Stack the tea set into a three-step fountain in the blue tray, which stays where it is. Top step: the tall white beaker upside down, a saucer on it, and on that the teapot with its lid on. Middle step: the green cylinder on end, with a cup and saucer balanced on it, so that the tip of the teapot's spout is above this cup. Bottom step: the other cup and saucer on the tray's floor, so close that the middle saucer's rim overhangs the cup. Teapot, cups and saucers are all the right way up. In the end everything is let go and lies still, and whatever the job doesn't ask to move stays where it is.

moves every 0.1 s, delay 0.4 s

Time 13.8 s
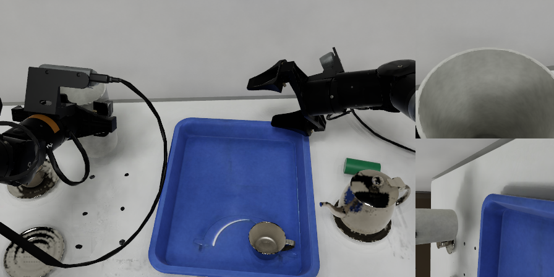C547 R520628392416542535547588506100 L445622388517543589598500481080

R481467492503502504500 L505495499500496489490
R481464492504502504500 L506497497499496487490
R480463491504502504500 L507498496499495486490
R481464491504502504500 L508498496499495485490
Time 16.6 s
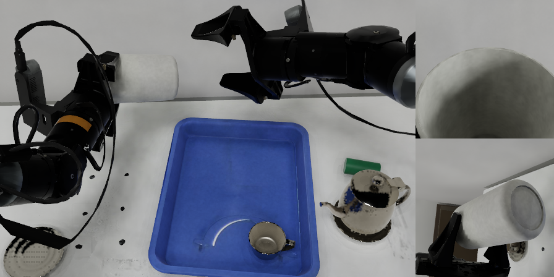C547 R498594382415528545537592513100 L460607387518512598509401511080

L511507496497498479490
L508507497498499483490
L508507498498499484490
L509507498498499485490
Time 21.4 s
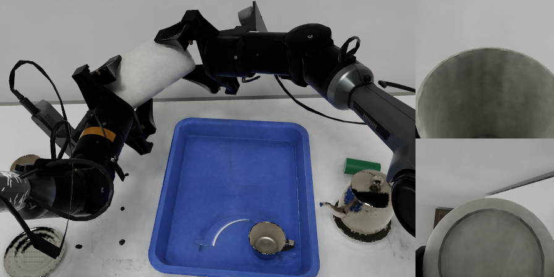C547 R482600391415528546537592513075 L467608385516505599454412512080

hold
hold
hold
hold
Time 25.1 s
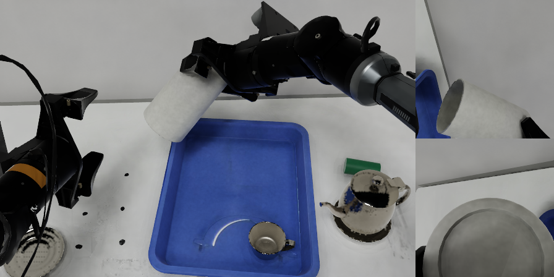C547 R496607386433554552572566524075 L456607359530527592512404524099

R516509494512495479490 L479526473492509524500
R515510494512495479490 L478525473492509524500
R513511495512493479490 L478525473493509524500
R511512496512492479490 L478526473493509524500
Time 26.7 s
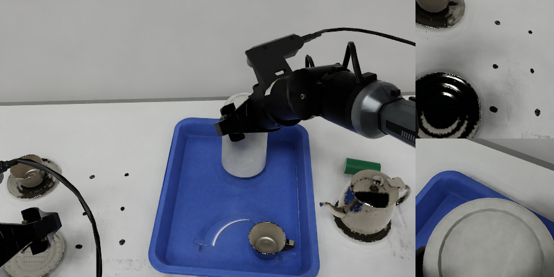C547 R512623380465571561588502548075 L432630330517570569594468509099

L490524493493513515500
L493522498494508510500
L494516500495503506500
L495513502497500503500
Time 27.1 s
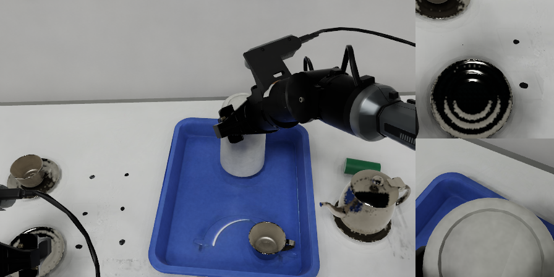C547 R511623380464570562587501549075 L428634327513576563599490492099

L496512503497498501500
L497512504497498500500
L499510504498498499500
L500510504498498499500
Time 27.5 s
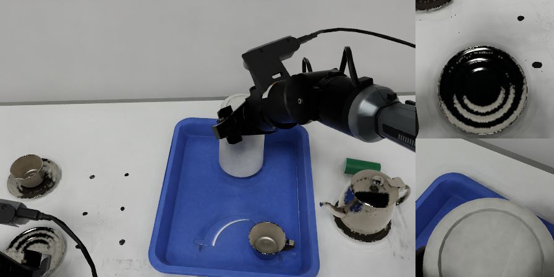C547 R510623380464570562587501550075 L426639326511580559598501480099

L501510504
L501508503
L501506501
L501505500
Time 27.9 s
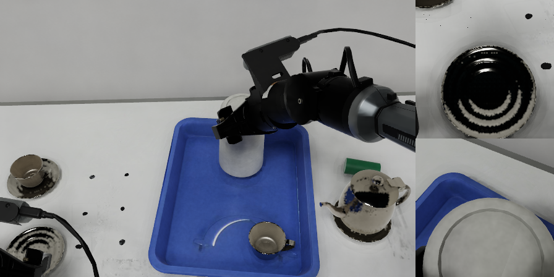C547 R510623380464570562587501550075 L426641328510581558598501481099

L500505499
L500505499
L500504499
L500502499
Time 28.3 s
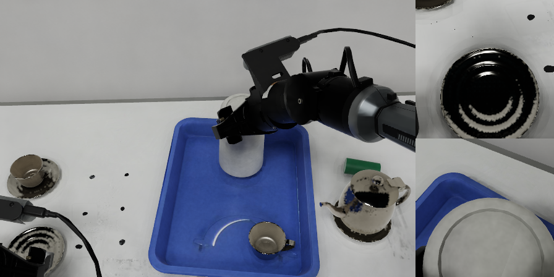C547 R510623380464570562587501550075 L426642329510581558598502481099

hold
hold
hold
R499503501 L501507504
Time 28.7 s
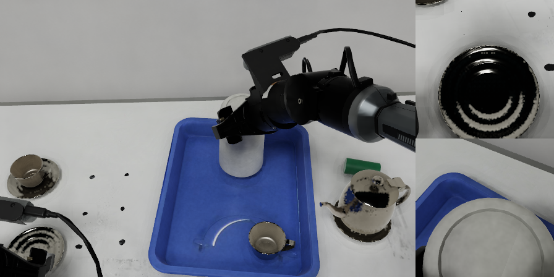C547 R510623380464570562587501550075 L426644329510581557598501482099

R497506502 L502514509
R497509503 L503519513
R497509503 L503520514
R497507502 L502517513
R498505502 L502514512
R498505501 L502510510
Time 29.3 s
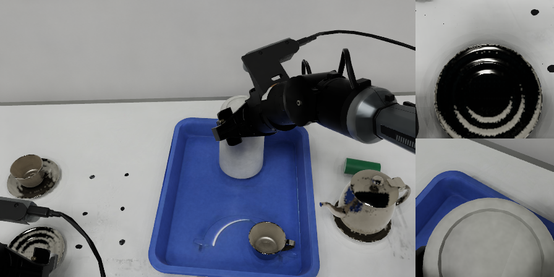C547 R510626380465571561587501550075 L426648331510582556598500483099

R499505500 L502507508
R499506499 L501504504
R500505498 L500501502
R500505498499500499525
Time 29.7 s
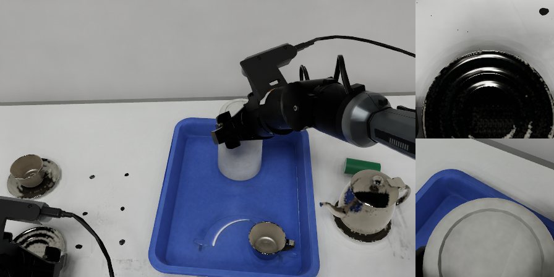C547 R510627381464570562587501549075 L427653334510582557598500482099

R500505498499500499525
R500506497498500499518
R500506497
R501506497
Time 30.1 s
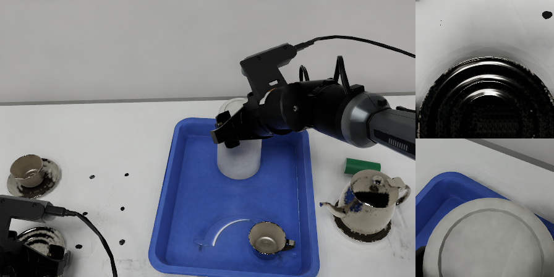C547 R510627382464569563587501549078 L427654335510582557598500482099

R501505498
R501504498
R500503498
hold
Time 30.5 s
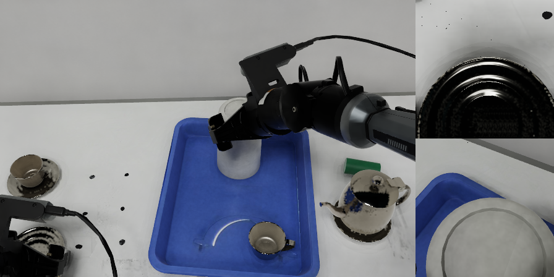C547 R509627382464569563587500549099 L427654335510582557598500482099

L500500500500500500479
L500501500500500500479
L500501500500500500486
L500500500500500500486
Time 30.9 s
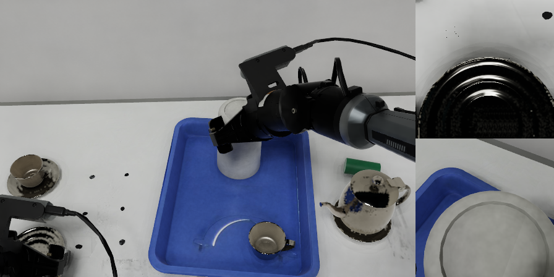C547 R510628381464570562587500549099 L427654335510582557598500482099

L500500500500500500486
L500495500
L500491499
L500488499
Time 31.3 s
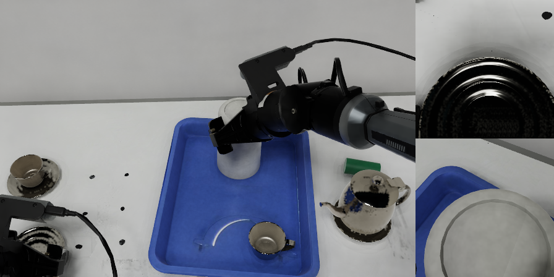C547 R510629381465570562587501549099 L427654336510581557598500482093

L499486500
L499486501
L499486501
L499487501
L499488500
L499490500
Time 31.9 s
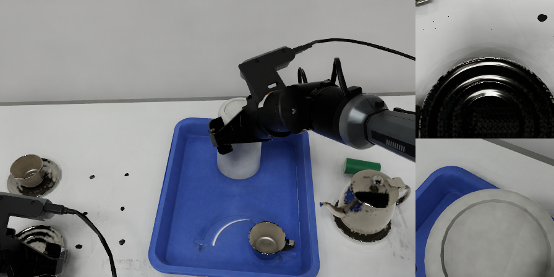C547 R510629381465570562587501549099 L428652335511582557598500481093

L499493501
L499494501
L499495501
L499495501
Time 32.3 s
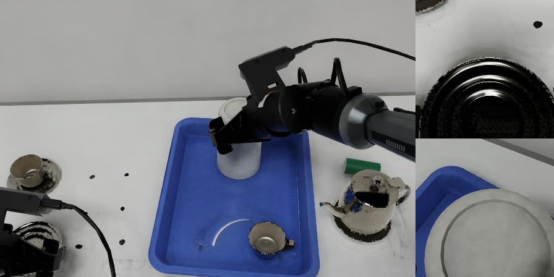C547 R510629381465570562587501549099 L428649335511582556598500481093

L499495501
L499496501
L500498501
hold
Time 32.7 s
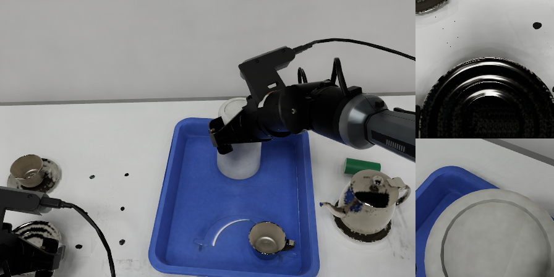C547 R510629381465570562587501549099 L428648335511582557598500482093

hold
hold
R502493497 L507496503
R504486494 L514492506
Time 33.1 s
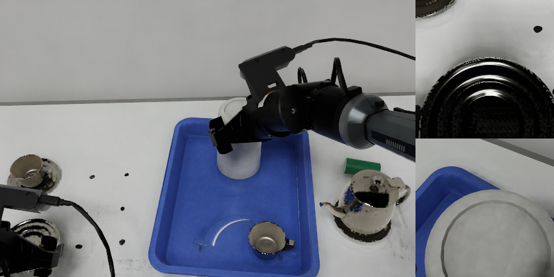C547 R510628381464570562587501549099 L427648335510582557598500482093

R507474488 L524486511500501500490
R510465484501500501500 L530482514
R509468485 L527484512500501499490
R517473487500503501500 L528484512500501499490
R526478487498506501500 L529484512
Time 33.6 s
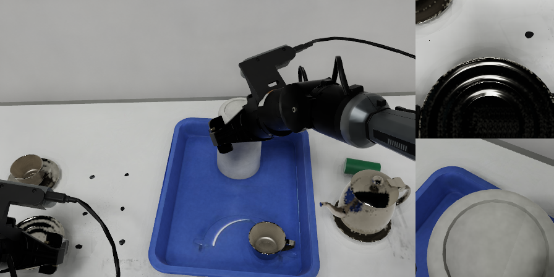C547 R510627380465570562587501549099 L430646337510582557598501481093

R534479487497507502500 L533481514499502499490
R528485492498506501500 L523486510
R532489495498507500500 L524486509499501499490
R536492496498508500500 L527485510499502500490
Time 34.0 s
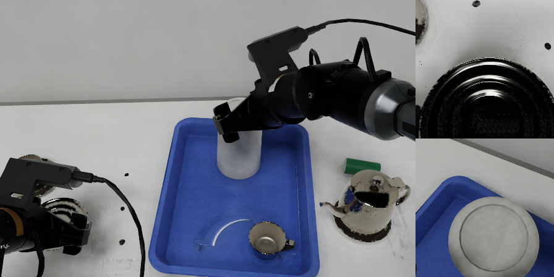C547 R512616376464569563587501549099 L440640341512581557598501478093

R544492496497509499500 L534482513499503500490
R534494497498507499500 L524488510
R534494497499507499500 L524491509498502500490
R537495497499508499500 L526492509497503500490
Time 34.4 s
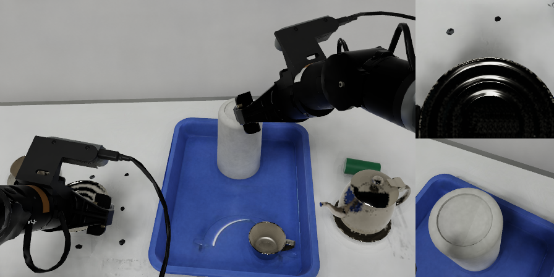C547 R521611374468570564590503543099 L449635346513581557597501476093

R544495497498509499500 L533488511497505500490
R534496498499507499500 L524492508498504500490
R534496498499507499500 L525492508498504500490
R537497497498508499500 L528492510498504501490
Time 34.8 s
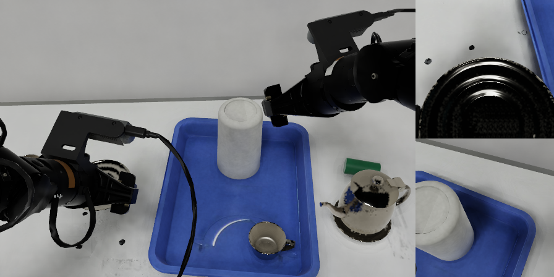C547 R533609374474571565594502534099 L459627351516581557596501473093

R544496497498510499500 L534489513498505501490
R535497497498508499500 L525493509498504501490
R534497497499508499500 L525494509498504500490
R536497497499509500500 L528493510498505500490
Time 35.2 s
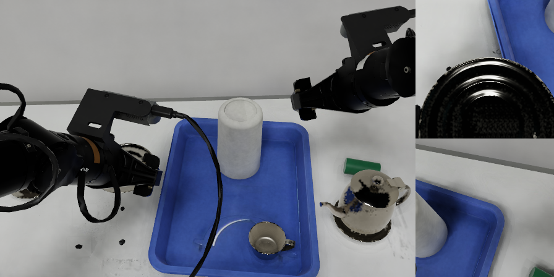C547 R543607374480572566596502528099 L467623354518581556595500468093

R542497497499510500500 L535490513499506500490
R533498497499508500500 L526494508499505500490
R529498496499507499500 L527496509499505500490
R527498496499507499500 L530498511499505500490
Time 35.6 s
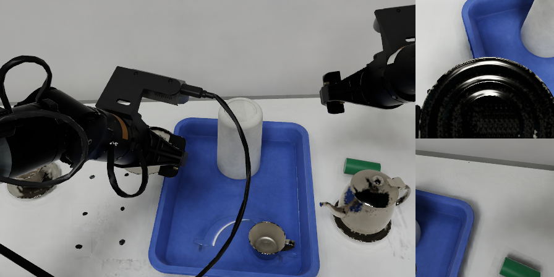C547 R554606375486573567598501519099 L477618358521581555593500464093

R527498496499507500500 L533497512499505500490
R524498497500506500500 L527498509499505500490
R519498497500505500500 L523503507499504501490
R514498497500503500500 L519506507498504501490
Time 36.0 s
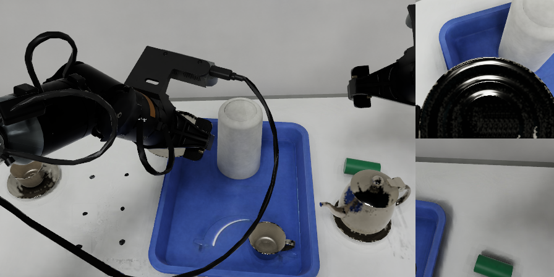C547 R564606375493574567599501510099 L486614362525580554591500459093

R512499497 L518508506498503501490
R511499497500503500500 L515508504498503501490
R509498497 L512507503499502501490
R507498496 L510507503
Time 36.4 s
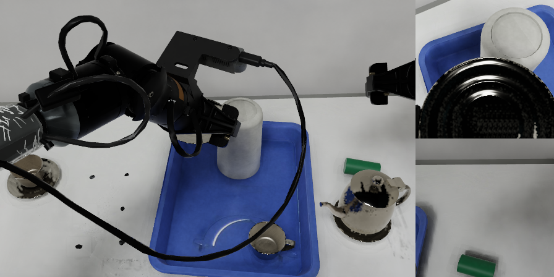C547 R571605375497574567600501504099 L495611366527580553589500454093

R506499496 L509507503499502501490
R505499496 L509508503498502501490
R504499497 L508509503498502501490
R503499497 L508509502498502501490
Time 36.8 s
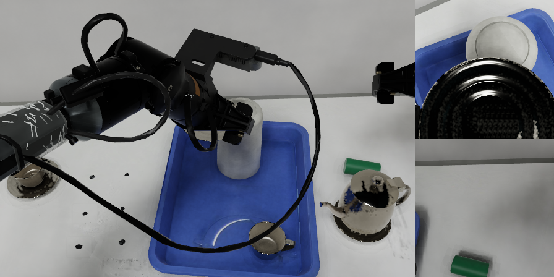C547 R573605375498574567600501502099 L500612367528581552588500452093

R503499497 L506508500
R503500497 L504507500
R502500498 L502506500
L502505500
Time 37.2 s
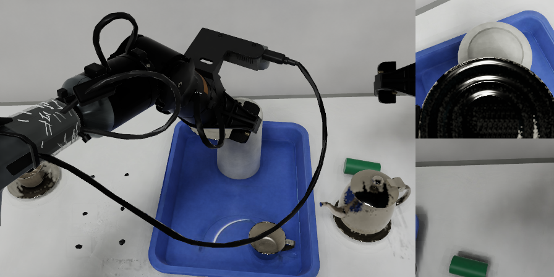C547 R573605375498574568600501502099 L502613368528581551587500451093

L502505500
L502505500
L501505500
L501503500
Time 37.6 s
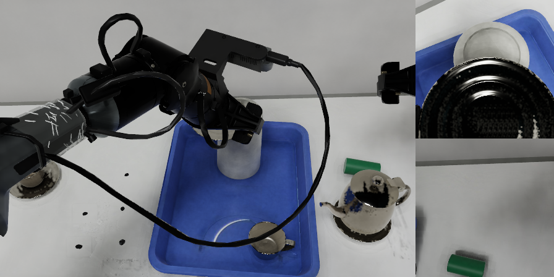C547 R574605374499574568600501501099 L503614369528581550587500450093

hold
hold
hold
hold
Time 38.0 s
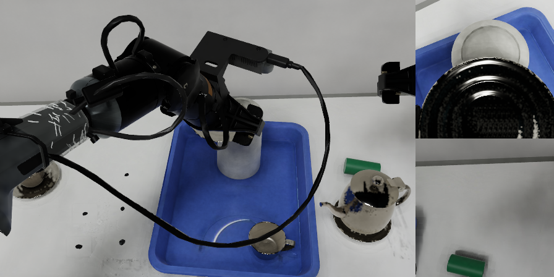C547 R574605374499574568600501501099 L503615369528582550587500450093

L504500506
L509500512
L512501518
L514503520
L509503513
L507505512
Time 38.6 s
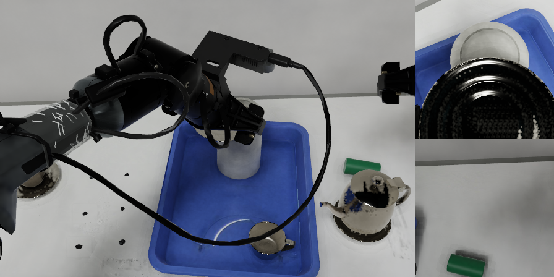C547 R574605374499574567600500501099 L504615370529582550587500450093

L507506511
L506504510
L504506508
L503506507
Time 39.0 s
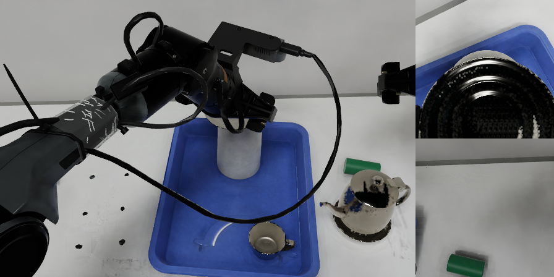C547 R574605374499574567600500501099 L508616376529582550587500450093

L503506506
L502504504
L501505503
L500506503
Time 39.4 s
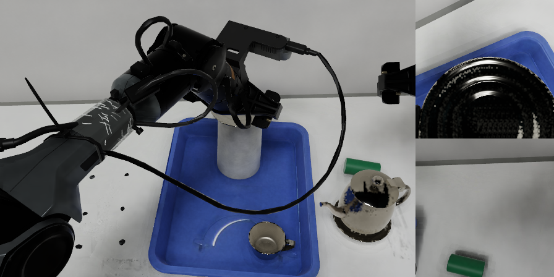C547 R574605374499574567600500501099 L510618379529582550587500450093

L500505503
L500505503
L500506502
L500506502
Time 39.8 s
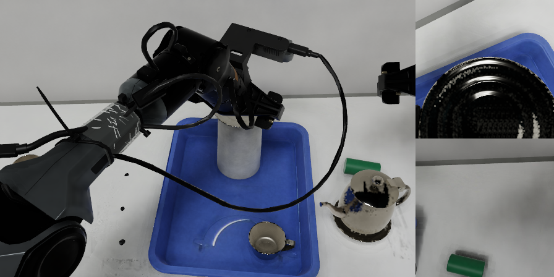C547 R574605374499574567600500501099 L511620380528582549587500450093

L500506502
L499505501
L499505501
L499506501500500500514
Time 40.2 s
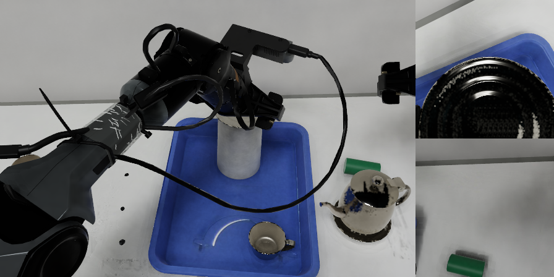C547 R574605374499574567600500501099 L512620381529582550587500450093

L499506501500500500507
L499505501499500501506
L499502501
L498499501
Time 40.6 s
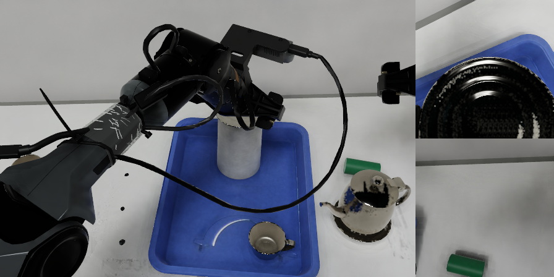C547 R574605374499574567600500501099 L512620381529582550587500450093

L498497500
L498497500
L498497500
L499497500
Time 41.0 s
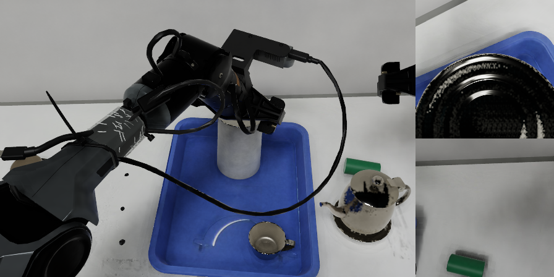C547 R574605374499574567600500501099 L512622381528582549586500450099

L499497500
L500497500
L500497501
L500497501
L500497501
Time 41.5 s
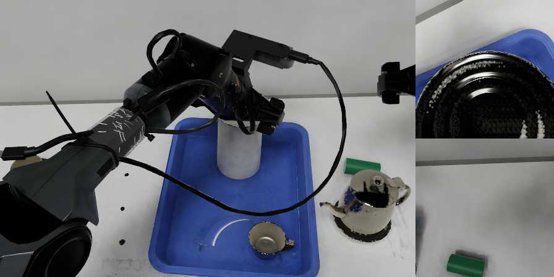C547 R574605374499574567600500501099 L512622381528583549586500450099

hold
hold
hold
hold
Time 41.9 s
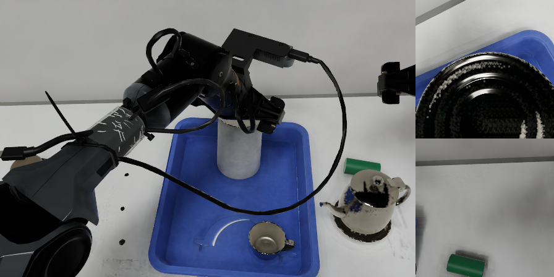C547 R574605374499574567600500501099 L512622381528583549586500450099

R496501495498501501500 L499495499
R493501491497503501500 L499490498
R486504483494506503500 L498486497500499499500
R481506477493508503500 L497484497
R477510473491511503500 L493484496500497495500
R477511471490513503500 L490488494498495493500
